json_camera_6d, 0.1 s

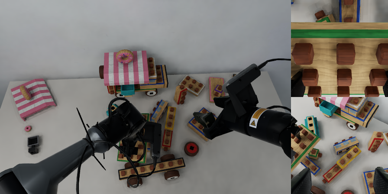R 151 29 525, -42 -13 90, 81 -51 30, 61. L -46 125 705, -4 34 94, -9 94 -34, 77. Camera 800, 0 -54 -84
{"right": {"position": [0.151, 0.029, 0.525], "rotation": [-0.413, -0.852, -0.322, 0.807, -0.506, 0.303], "gripper": 0.061}, "left": {"position": [-0.046, 0.125, 0.705], "rotation": [0.996, 0.094, 0.009, -0.086, 0.936, -0.340], "gripper": 0.077}}

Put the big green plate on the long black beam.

{"right": {"position": [0.151, 0.029, 0.525], "rotation": [-0.413, -0.852, -0.322, 0.807, -0.507, 0.303], "gripper": 0.061}, "left": {"position": [-0.036, 0.140, 0.704], "rotation": [0.951, 0.306, -0.037, -0.300, 0.894, -0.332], "gripper": 0.037}}
